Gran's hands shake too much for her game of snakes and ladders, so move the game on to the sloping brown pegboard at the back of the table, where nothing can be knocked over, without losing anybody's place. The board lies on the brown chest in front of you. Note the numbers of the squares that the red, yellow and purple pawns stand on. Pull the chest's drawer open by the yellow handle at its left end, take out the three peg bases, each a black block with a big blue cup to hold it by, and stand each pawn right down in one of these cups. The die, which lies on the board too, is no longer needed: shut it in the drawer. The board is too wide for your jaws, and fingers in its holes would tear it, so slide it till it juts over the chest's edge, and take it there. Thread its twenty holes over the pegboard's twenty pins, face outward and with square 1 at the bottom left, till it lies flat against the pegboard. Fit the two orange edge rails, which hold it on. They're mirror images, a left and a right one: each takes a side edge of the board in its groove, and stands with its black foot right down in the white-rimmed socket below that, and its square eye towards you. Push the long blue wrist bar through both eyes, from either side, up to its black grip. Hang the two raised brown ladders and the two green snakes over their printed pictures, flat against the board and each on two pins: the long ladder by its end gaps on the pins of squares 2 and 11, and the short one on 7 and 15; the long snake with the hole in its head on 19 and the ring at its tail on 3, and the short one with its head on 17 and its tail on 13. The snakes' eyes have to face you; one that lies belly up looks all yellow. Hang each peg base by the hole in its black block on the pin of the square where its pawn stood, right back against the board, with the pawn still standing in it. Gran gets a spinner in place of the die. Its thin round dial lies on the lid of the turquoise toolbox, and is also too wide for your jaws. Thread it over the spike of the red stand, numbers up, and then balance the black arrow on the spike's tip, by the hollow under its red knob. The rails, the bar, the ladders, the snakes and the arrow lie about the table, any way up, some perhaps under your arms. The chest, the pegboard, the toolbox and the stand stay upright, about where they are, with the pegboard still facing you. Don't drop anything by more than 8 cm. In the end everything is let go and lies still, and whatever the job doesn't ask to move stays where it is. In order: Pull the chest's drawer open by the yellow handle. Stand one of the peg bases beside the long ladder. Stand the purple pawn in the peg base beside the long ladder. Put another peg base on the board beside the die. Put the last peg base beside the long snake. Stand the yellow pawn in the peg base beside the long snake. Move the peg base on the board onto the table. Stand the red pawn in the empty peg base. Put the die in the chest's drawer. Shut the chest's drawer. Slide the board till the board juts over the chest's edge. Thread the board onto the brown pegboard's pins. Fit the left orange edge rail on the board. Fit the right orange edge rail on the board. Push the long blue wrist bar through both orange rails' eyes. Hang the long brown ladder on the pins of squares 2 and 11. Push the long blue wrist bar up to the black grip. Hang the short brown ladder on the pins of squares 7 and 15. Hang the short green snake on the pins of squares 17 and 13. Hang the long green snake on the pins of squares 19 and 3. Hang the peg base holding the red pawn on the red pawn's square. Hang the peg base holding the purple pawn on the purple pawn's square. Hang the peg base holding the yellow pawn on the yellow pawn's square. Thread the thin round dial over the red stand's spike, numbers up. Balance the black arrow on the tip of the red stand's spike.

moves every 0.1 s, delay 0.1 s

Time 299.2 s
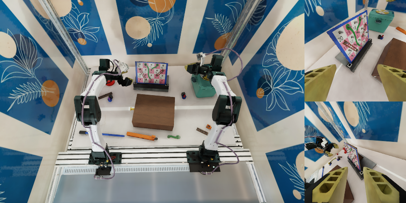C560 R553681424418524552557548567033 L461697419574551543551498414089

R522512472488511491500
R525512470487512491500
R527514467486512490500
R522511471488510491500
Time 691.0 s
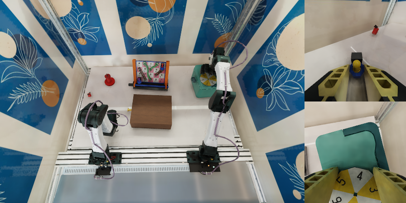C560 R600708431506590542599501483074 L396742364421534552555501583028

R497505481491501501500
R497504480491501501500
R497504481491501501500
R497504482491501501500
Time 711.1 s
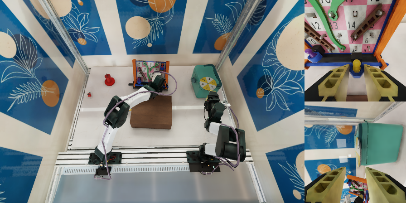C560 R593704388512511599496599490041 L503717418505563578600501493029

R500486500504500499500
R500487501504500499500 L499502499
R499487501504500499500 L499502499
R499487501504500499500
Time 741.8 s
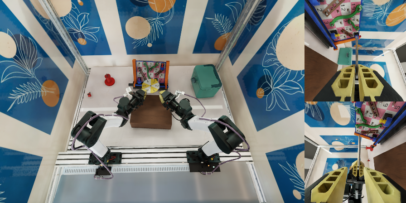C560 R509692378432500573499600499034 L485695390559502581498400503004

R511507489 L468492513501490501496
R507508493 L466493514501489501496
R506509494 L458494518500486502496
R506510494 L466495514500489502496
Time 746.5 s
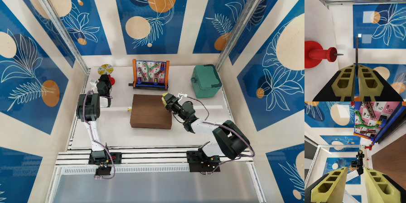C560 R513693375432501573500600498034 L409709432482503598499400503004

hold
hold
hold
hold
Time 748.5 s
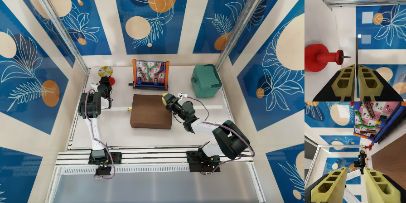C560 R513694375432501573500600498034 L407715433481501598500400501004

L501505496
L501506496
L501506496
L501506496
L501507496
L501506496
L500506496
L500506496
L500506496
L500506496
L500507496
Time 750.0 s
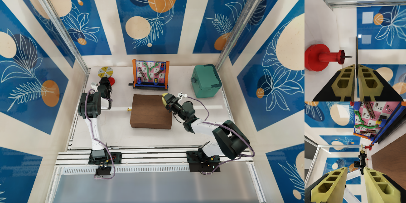C560 R513694375432501573500600498034 L407716432481502598500400502004

L501504500
L501502500
L502501500
L502502500
L501502500
L502502500
L502502500
L501502500
L501502500
L502502500
L502502500
L501502500
L502503500
L502503500
L502504500
L502504500499502500496
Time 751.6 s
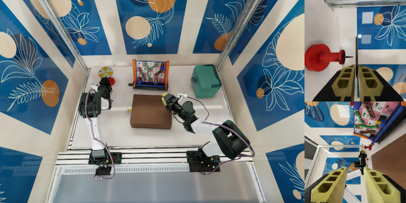C560 R513694375432502573500600498034 L407716432480501598500400502004

L502504500
L502504500
L503504500
L503504500
L503504500
L503504500
L503504500
L503504500
L502503500
L501502500
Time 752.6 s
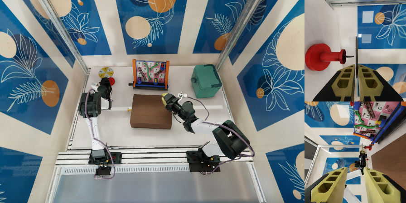C560 R513694375432502573500600498034 L408717432482502598500400502004

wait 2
L500502500
L500504500
L500505500
L500504500
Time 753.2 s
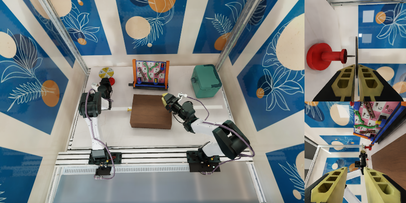C560 R513694375432502573500600498034 L408718432482503598500400503004

L500503500
L500502500
L500504500
L500505500
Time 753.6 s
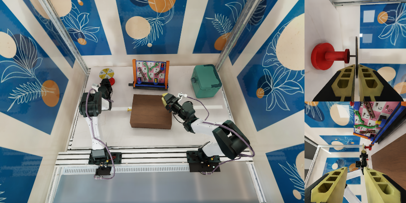C560 R513694375432502573500600498034 L408720432482503598500400503004

L500506500
L500506500
L500503501
L500503501
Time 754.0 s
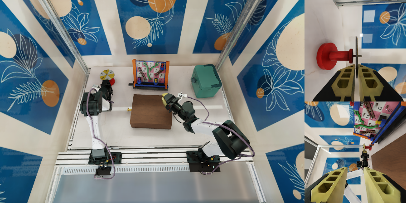C560 R513694375432502573500600498034 L408723432482503598500400504004

L500504501
L500503501
L500503502
L500502502
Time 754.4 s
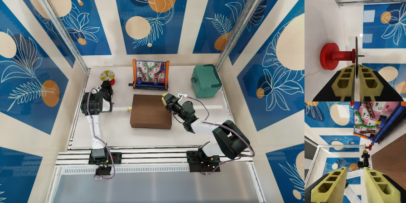C560 R513694375432502573500600498034 L408725432482503598500400503004

L500501502
L500501502
L500501502
L500501502
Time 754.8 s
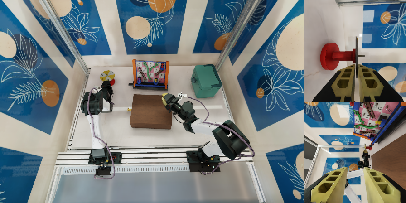C560 R513694375432502573500600498034 L408726431483502598500400502004

L500501502
L499501502
L500501502
L500501502
L499501502
L500501502
L500501502
L500501503
L499501502
L499501502500499500538
L500501502499500500538
L500500503500500500524
L500498503
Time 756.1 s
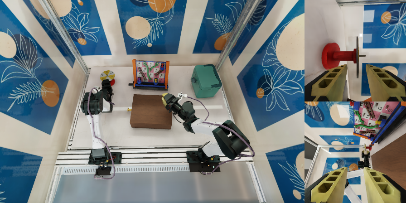C560 R513694375432502573500600498034 L408726431483502598500400502040

L500498503
L500498503
L501497497
L502495492500500500500
L503493483499500499500
L505490476498499499500
L503475476498500503500
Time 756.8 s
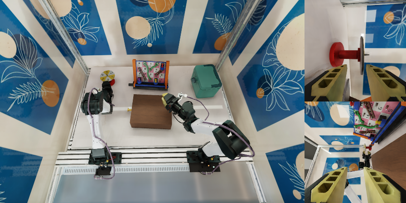C560 R513694375432502573500600498034 L408730428483507598500400507040

L501459481499500507500
L495455489497501514506
L490465493493501518506
L485480493489501522506
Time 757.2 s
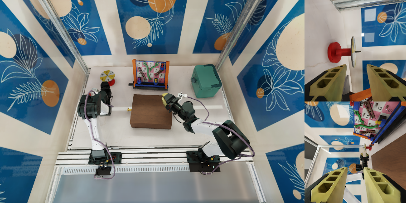C560 R513694375432502573500600498034 L408721423482506598508401507044

L484491491486501523500
L485495490484502524500
L486493490485503524500
L486492489486504524505
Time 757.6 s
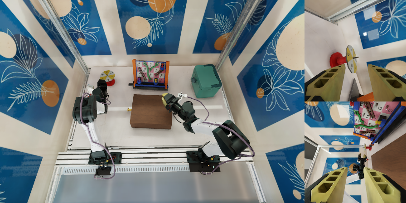C560 R513694375432502573500600498034 L402716421480512597529406517048

L486492489486504525505
L486494488486504525505
L486494488486504525500
L486494487487505524500
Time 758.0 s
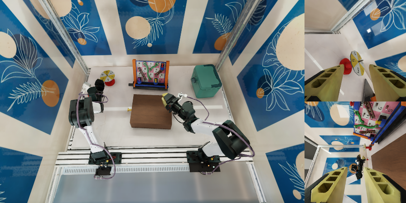C560 R513694375432502573500600498034 L396715419479517596549417526054

L485494487487505524500
L485494487487506524500
L485494488488506524500
L485494488488507524505
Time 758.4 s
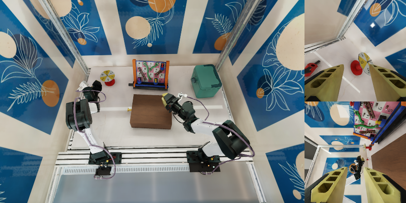C560 R513694375432502573500600498034 L389715416477525594570437534055

L485493489489507525505
L485493489489508525500
L484492490489508525500
L483494491490508524500
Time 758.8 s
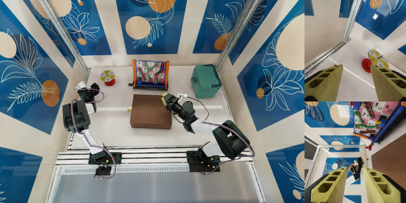C560 R513694375432502573500600498034 L384718412476530592582456536059

L482494492490509524500
L483495495492509522500
L485497498493508519500
L488499501495507516500
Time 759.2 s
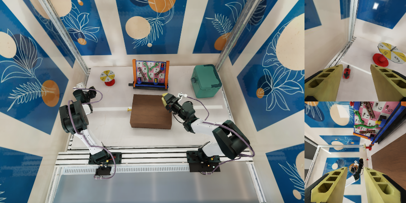C560 R513694375432502573500600498034 L378721409475536590592480534059

L494500502496506511500
L496504503496504507500
L496503503497503505500
L495503504498503504500
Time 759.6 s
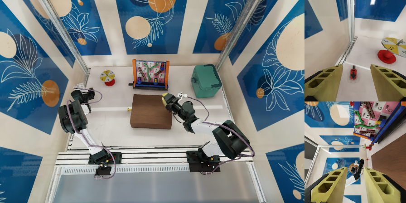C560 R513694375432502573500600498034 L375722408475536590596495529059

L494502504499502503500
L494501504499502503500
L494499505500502503500
L494496505501502503500
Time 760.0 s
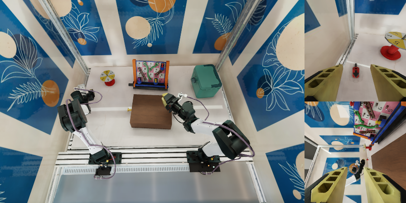C560 R513694375432502573500600498034 L373726408475539589596499527059

L496494505502501502500
L497491506502501502500
L498489506503501501500
L498489506503500501500
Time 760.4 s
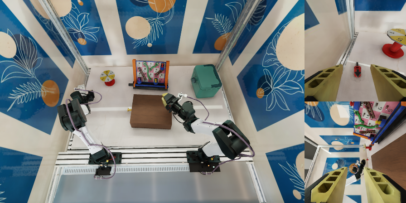C560 R513694375432502573500600498034 L372727408476540588596501526059

L498489506503500501500
L498489506503500501500
L498490506
L498490506
L498490506
L498490506
L498490506
L499491505
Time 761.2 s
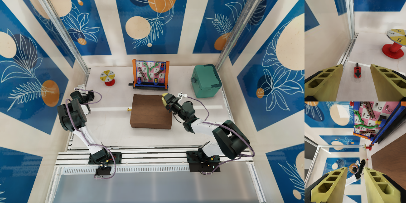C560 R513694375432502573500600498034 L372727408476539589597501526059

L499493503
L500496502
L500497501
L501497501
L501498501
L501498501
L501498501
L501498501
L501498501
L500498501
L500498501
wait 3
L500503502
L500508503
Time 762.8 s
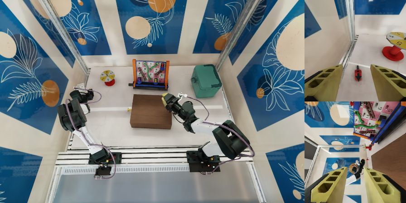C560 R513694375432502573500600498034 L372725409475537589597502526059

L500513504500500500492
L500517504500499500493
L499517504500499500492
L499514505501499500495
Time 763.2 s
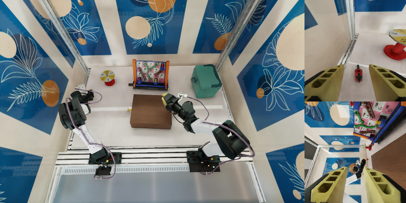C560 R513694375432502573500600498034 L371729410475538589597501526052

L500513505501499500494
L501512504
L501514503
L501516501500498500500
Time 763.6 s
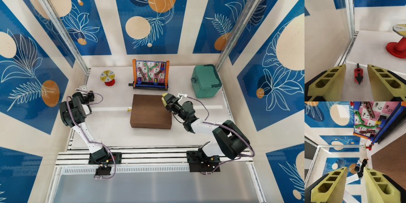C560 R513694375432502573500600498034 L371734411476538589597501526046

L500511501
L501510500499498499500
L501509499
L500511498498498499500
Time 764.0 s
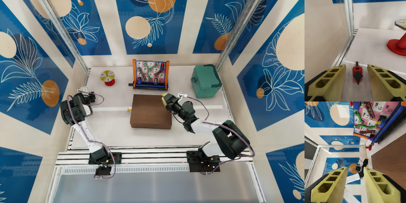C560 R513694375432502573500600498034 L372737411476538589597501525046

L500514497497498498500
L501514497497498498500
L501515497497498498500
L501514497497498498500
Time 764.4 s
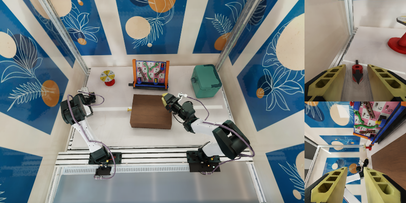C560 R513694375432502573500600498034 L372739411477539589597501525046

L500511497497498499500
L500507498
L500506498
L500506498
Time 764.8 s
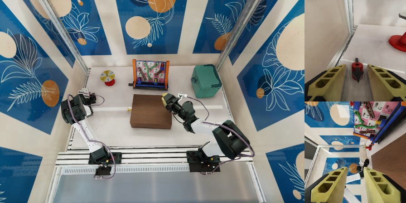C560 R513694375432502573500600498034 L372741411477541588597500525046

L500506498
L500506498
L500506498
L500506498
L500505498
L500505498
